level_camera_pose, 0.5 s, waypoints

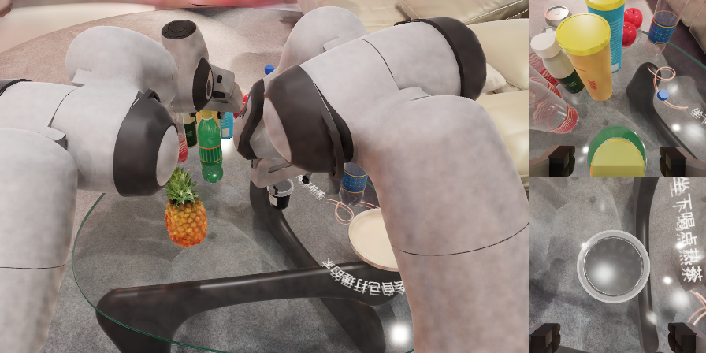R 67 639 750, 1 100 0, 89 0 45, 78. L -148 523 898, 7 91 41, 99 0 -16, 61. Camera 743, 0 63 77, 100 -1 0
R517660438501600500589500545078 L463631475507591541599500484061

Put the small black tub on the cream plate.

R515673441500600500589500545078 L463631475507591541599500484000
